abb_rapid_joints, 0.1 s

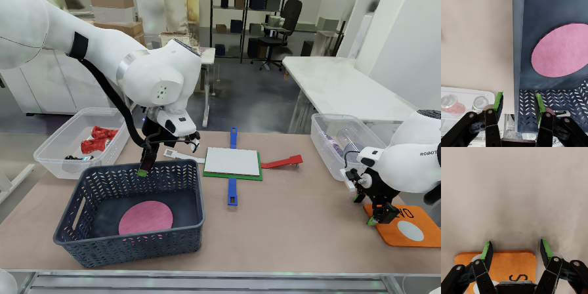R joints 8 -25 -19 -168 -13 144 -86, 321 -452 4, 0 0 -100, 100 -1 0, 76. L joints 4 -9 -39 -128 11 104 45, 374 216 120, -14 39 -91, -98 -17 8, 48. Camera -82 23 555, 79 -4 -61, -1 -100 5
T_ROB_R: MoveAbsJ [7.5,-25.5,-18.7,-168.4,-13.2,143.7,-85.9], vmax, fine, tool0;
T_ROB_R: g_MoveTo 76.3;
T_ROB_L: MoveAbsJ [3.8,-8.5,-38.6,-128.4,10.9,104.3,45.5], vmax, fine, tool0;
T_ROB_L: g_MoveTo 47.9;

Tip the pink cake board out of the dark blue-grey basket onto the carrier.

T_ROB_R: g_MoveTo 75.9;
T_ROB_L: MoveAbsJ [3.8,-8.0,-38.6,-129.1,11.3,105.4,44.9], vmax, fine, tool0;
T_ROB_L: g_MoveTo 48.2;
